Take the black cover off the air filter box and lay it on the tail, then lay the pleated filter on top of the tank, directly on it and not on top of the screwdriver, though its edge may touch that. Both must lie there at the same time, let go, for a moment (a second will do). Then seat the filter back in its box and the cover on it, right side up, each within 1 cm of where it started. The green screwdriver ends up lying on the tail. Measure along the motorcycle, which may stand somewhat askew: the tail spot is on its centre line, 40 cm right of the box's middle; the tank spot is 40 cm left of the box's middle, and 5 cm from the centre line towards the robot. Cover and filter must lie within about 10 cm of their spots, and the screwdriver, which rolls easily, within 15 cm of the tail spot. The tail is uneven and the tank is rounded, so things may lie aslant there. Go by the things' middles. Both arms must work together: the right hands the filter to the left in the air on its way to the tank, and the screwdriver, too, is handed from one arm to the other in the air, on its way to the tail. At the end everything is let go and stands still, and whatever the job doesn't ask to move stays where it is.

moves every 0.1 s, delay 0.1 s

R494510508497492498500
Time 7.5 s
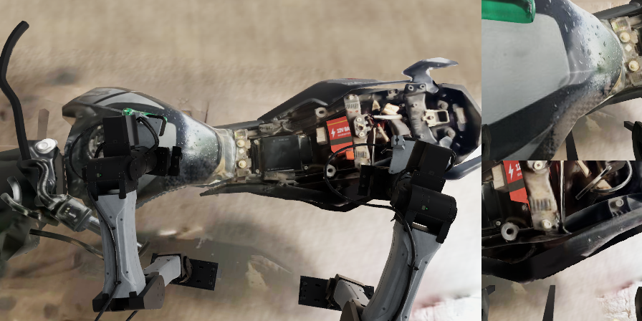C571 R569695303508589546599498487098 L435695322508588546599500484098

R487521517494484497500
R482525521493478495500
R479524521494475494500
R478517518496474493500
R479514517498474493500
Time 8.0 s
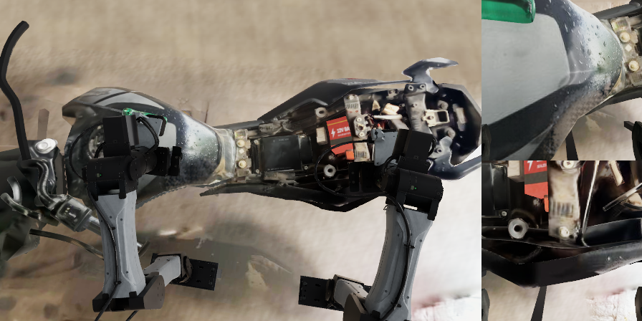C571 R564702310502591541600495507098 L435695322508588546599500484098

R480512518498474493500
R480511518499473493500
R479508520499473492500
R479505520501473492500
R479505521501473493500
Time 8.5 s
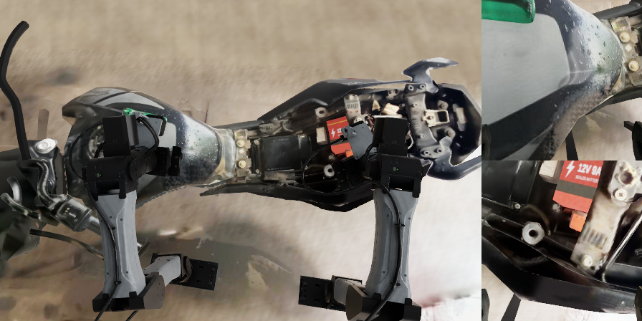C571 R556707316496593537591488539098 L435695322508588546599500484098

R480504522502474493500
R479506523501473493500
R479508523501473493500
R479510523501473493500
R479511523501473493500
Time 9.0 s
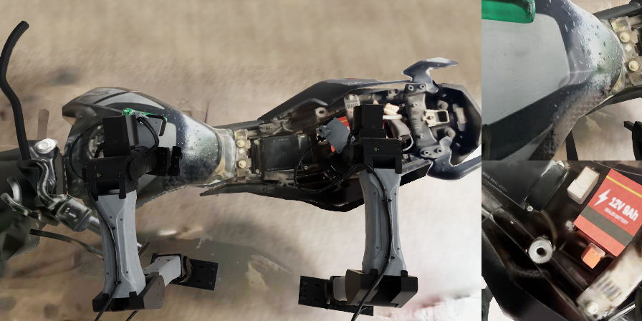C571 R549714324493595531573484566098 L435695322508588546599500484098

R478513524501473493500
R479515525501473492500
R479519525500473492500
R480521526500474492500
R480525526500474493500
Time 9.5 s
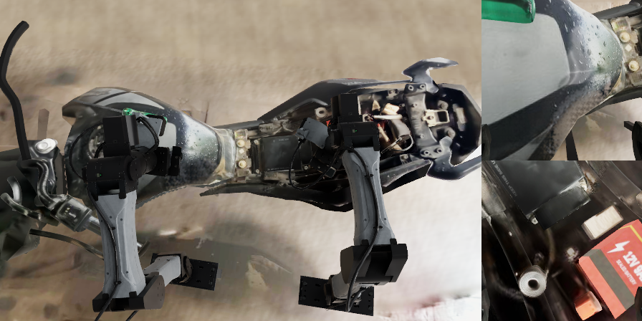C571 R541723332491596525546482587098 L435695322508588546599500484098

R481527525500474493500
R482528524500475494500
R484525522500477494500
R487520519501481495500
R488515517502484496500
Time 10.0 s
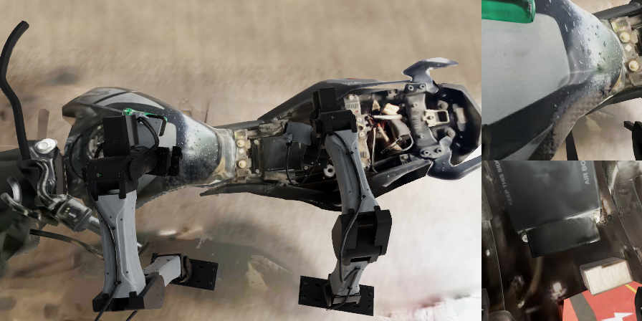C571 R535737340492598518518484597098 L435695322508588546599500484098

R489511516502486497500
R490508515502488498500
R491507513502490498500
R492505512502492498500
R492504511502493498500
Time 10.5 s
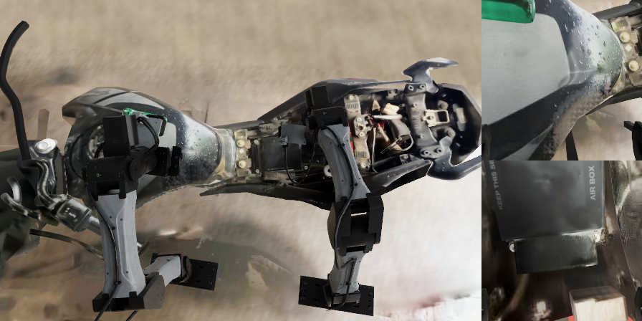C571 R532743343492598515504485599098 L435695322508588546599500484098

R492503511502493499500
R492503510502494499500
R494499508502496499500
R495496506502497500500
R495494506503498500500
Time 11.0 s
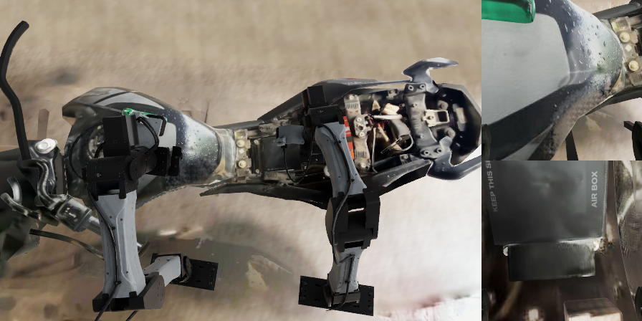C571 R532745345493599515499485599098 L435695322508588546599500484098

R496495505502498500500
R496496505
R496496505
R496495505
R496495505
R496496505
R496496505
R496496504
R496496504
R496496504
R496496504
R496496504
R498510501498498499500
R501524498493498498500
R503534495490498498500
R504535494490499498500
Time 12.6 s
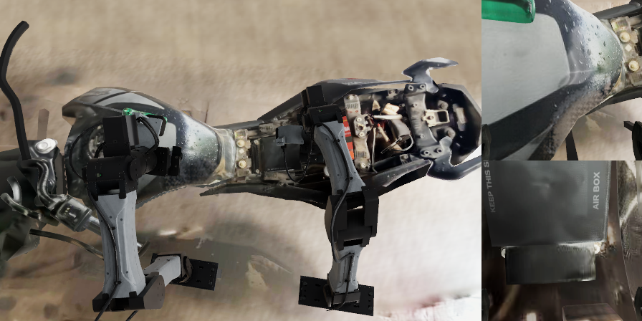C571 R531748345493599512498488599098 L435695322508588546599500484098

R503528496493500499500
R503524497494500499500
R502525497494500499500
R502525498495500499500
R502518499496500499500
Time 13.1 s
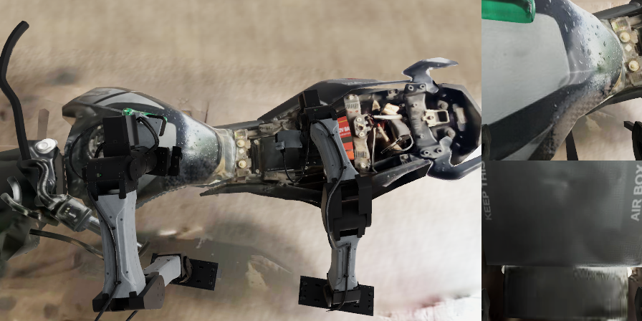C571 R532758344494600503497497600098 L435695322508588546599500484098

R502515499497500499500
R502515499497500499500
R502515499
R502514500498500500500
R502506499
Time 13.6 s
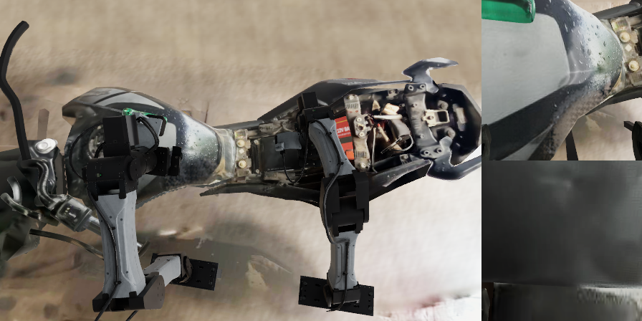C571 R532763344495600500497500600098 L435695322508588546599500484098

R502500499499500500500
R501499499
hold
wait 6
R501499500500500500480
R500499500500500500480
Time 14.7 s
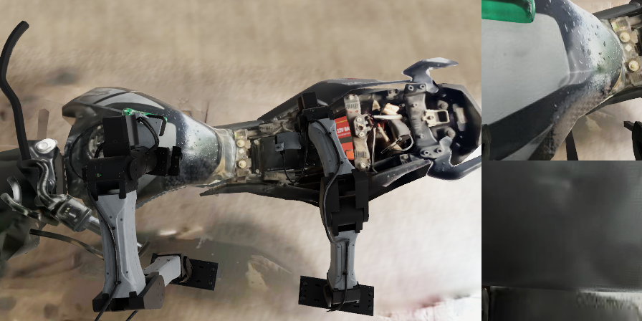C571 R532764344495600500496500600093 L435695322508588546599500484098

R500499500500500500490
R500500500500500500493
R500499500500500500493
R500499500500500500493
R499483498503501501481
R497467496506501501490
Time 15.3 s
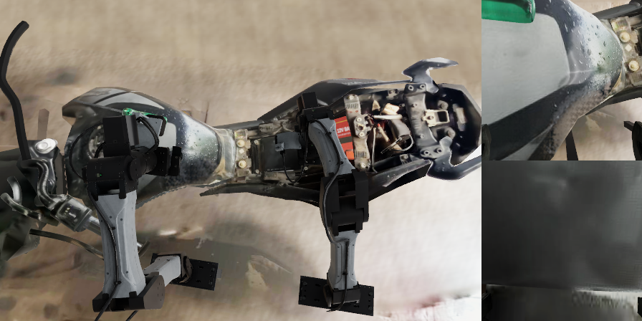C571 R532764344495600500496500600085 L435695322508588546599500484098

R497454497509501502490
R496443497512501503490
R496437499514501503490
R497436499515502503490
R501429498514505503490
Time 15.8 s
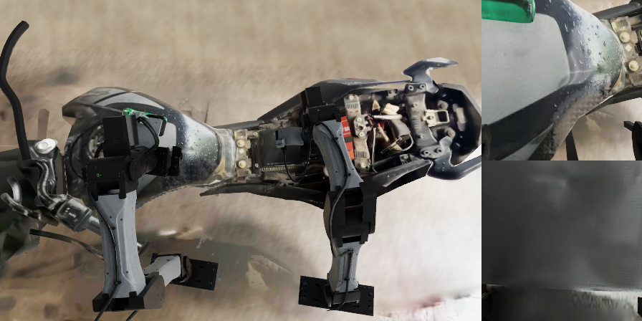C571 R532748345494599512496488599085 L435695322508588546599500484098

R506421497515509503490
R510415496516513503490
R513413493516515503490
R521422488515520503490
R529431486514524503490
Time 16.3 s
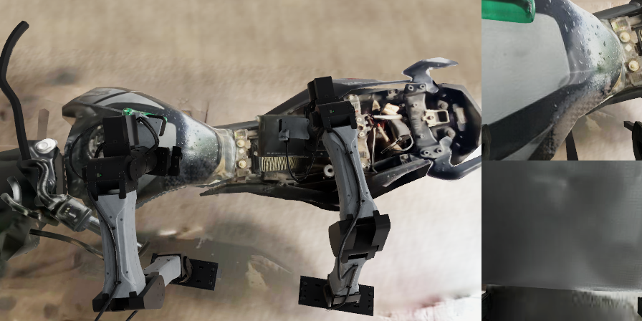C571 R533721342494597525506475597085 L435695322508588546599500484098

R534447482511527504490
R535459480509529504490
R535470479507529504490
R535478477505529504490
R536483476504529504490
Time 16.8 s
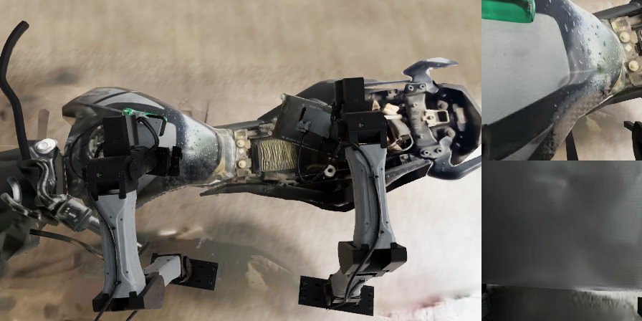C571 R546704336501593537535465587085 L435695322508588546599500484098

R536485476504529504490
R536485477504529503490
R536485476505529503490
R537484478506529503490
R538483480506529504490
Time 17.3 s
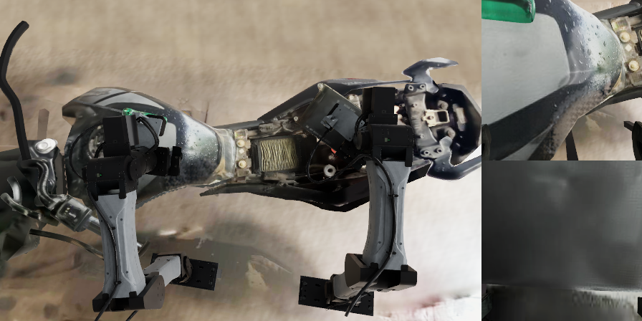C571 R560698329511591540563463568085 L435695322508588546599500484098

R539485484506529504490
R539486488506529503490
R540490493506529503490
R542497496504529503490
R544506498502529504490
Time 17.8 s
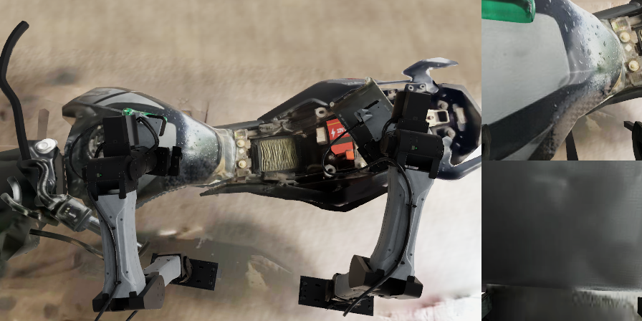C571 R575695324520590538583464542085 L435695322508588546599500484098

R544511500500529504490
R543509499501529504490
R542505498502528503490
R541504497502528503490
R540505497502527503490
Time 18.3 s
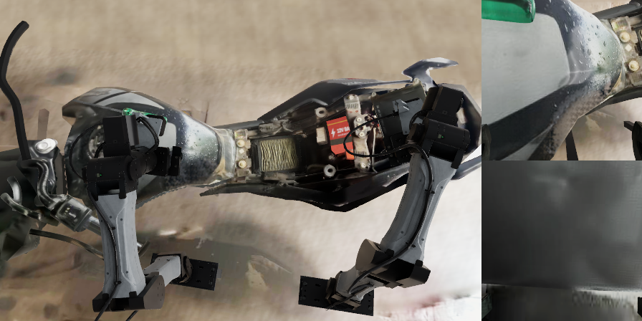C571 R592700323527592528594469512085 L435695322508588546599500484098

R528504498502520502490
R519510498499515502490
R512513498497511503490
R512516499495510504490
R510511499497508502490
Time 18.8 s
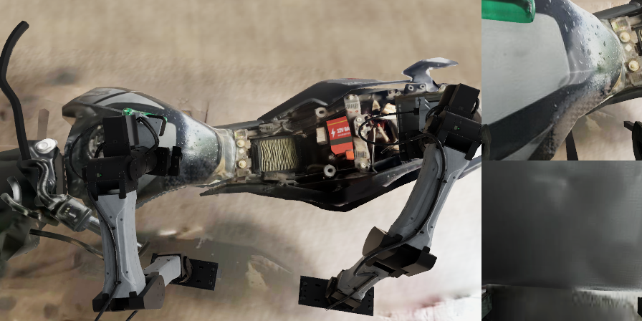C571 R600706323527594519596474494085 L435695322508588546599500484098

R508509499498506501490
R505506498499504501490
R504508498498504501490
R504511498496504502490
R504512498496503502490
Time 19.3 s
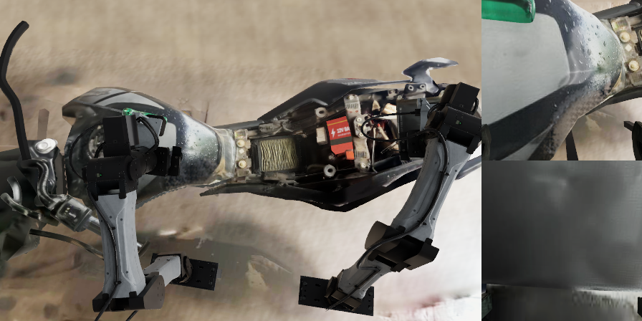C571 R601710323524596514597476493085 L435695322508588546599500484098

R504511498497503502490
R504504499499503501490
R503502498500503500490
R504502499
R503502498
R503502498
R503502498
R503502498
R503502498
R504502498
R503502498
R503502498
R503502498
R503502498
R503502498
R503502498
R503502498499502500514
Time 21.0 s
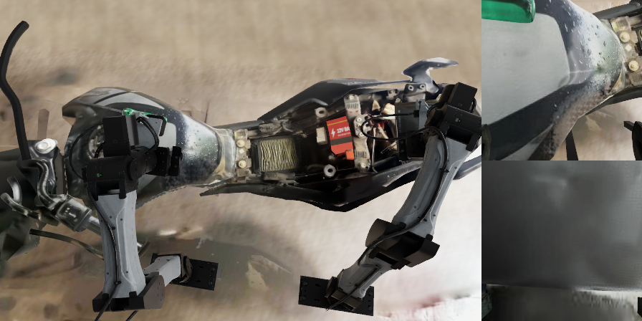C571 R601711323523597512597478492085 L435695322508588546599500484098

R503502498499501500514
R503502498499501500511
R500502500
R500502500
R500502500
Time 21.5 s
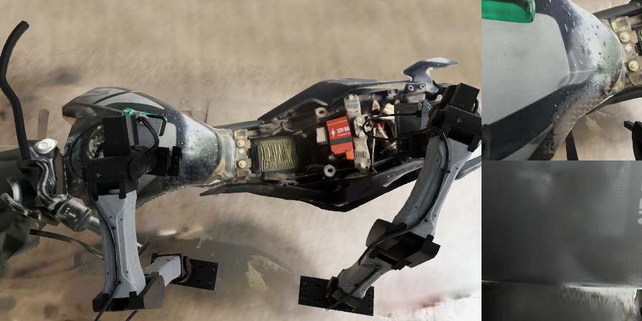C571 R601711322523597512597478490098 L435695322508588546599500484098

R496484497504499496500
R492467494509500492500
R479456495514499492500
R466449495517497494500
R453463500514495499490
R449482503509494503490
R448497506506494507495
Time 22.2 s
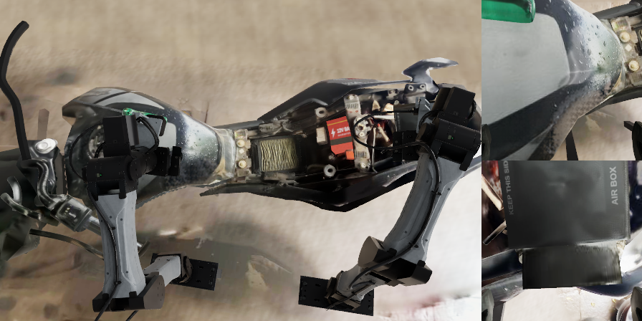C571 R593698321530592526595473486091 L435695322508588546599500484098

R459501506504495507500
R458498505505495507492
R454495504506495507492
R446494504507494507500
R458494502506495506500
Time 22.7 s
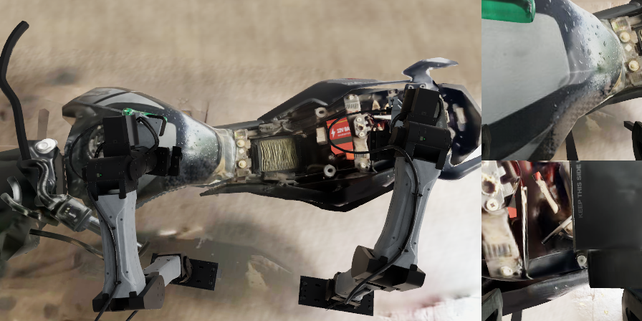C571 R578700323522593530598480490081 L435695322508588546599500484098

R459497502505496506491
R457501504504496507491
R449503506503495508500
R461501503503496506500
R464506504502496506490
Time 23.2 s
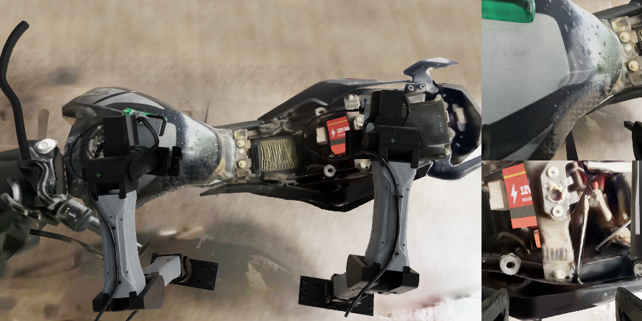C571 R563702326514593534599487494072 L435695322508588546599500484098

R463512506500496506490
R457517508499495506500
R464514507499496505500
R467521508496496505491
R467528510495496505491
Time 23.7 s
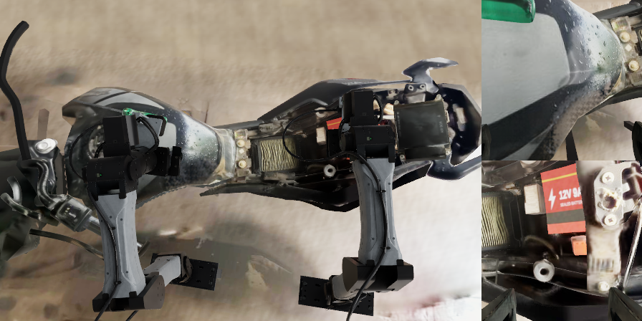C571 R551707329508593535600493496060 L435695322508588546599500484098

R462535512494496505495
R467529508494496504500
R468528508495496504491
R468529509496496504492
R464535510495495505500
